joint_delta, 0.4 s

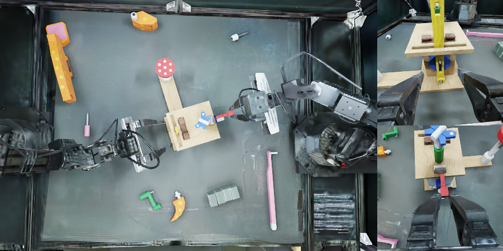R joints -35 -21 51 55 40 -86, 84 -150 147, -17 68 -71, 97 24 0, 11. L joints -10 16 54 -32 -59 11, 25 32 82, 29 -92 -26, -95 -30 0, 59. Camera 10 10 846, 5 -6 -100, 1 -100 6

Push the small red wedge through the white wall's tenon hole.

R503506499508502497489 L500500500500500500501
